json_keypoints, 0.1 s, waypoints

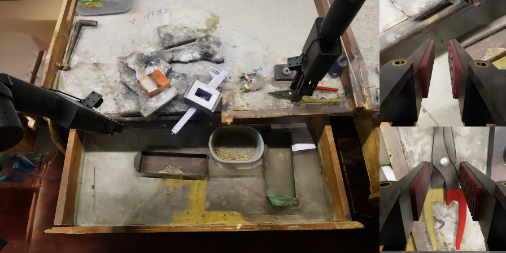R 667 -270 22, 5 -1 -100, 100 -4 5, 31. L 527 200 53, 30 -18 -94, -46 -89 2, 15. Camera 232 -34 656, 45 7 -89, 6 -100 -4
{"right": {"points": [660.6, -269.4, 142.0, 641.5, -269.1, 20.8, 692.8, -271.2, 23.6]}, "left": {"points": [491.1, 221.4, 165.3, 519.4, 184.3, 53.3, 535.4, 215.5, 52.5]}}

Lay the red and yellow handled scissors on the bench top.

{"right": {"points": [661.0, -269.9, 139.7, 633.0, -269.1, 18.1, 701.0, -271.7, 21.5]}, "left": {"points": [491.3, 221.8, 165.6, 519.7, 185.0, 53.7, 535.6, 215.0, 53.0]}}
